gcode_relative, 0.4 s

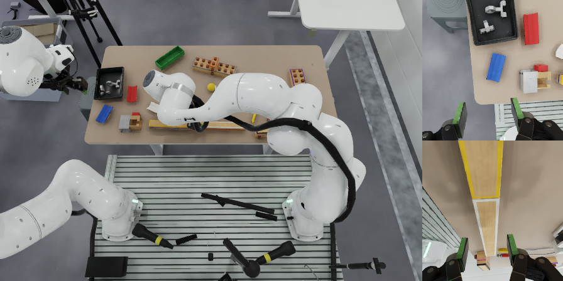R 343 45 65, -1 -50 -87, 100 -3 0, 54. L 384 539 234, 17 0 -98, 1 -100 0, 63. Camera -192 -1 1043, 41 1 -91, 0 -100 -1

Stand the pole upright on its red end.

T1 G91 G1 X1.4 Y-14.8 Z-26.3 A0.1 B0.1 C0.1 S53.8
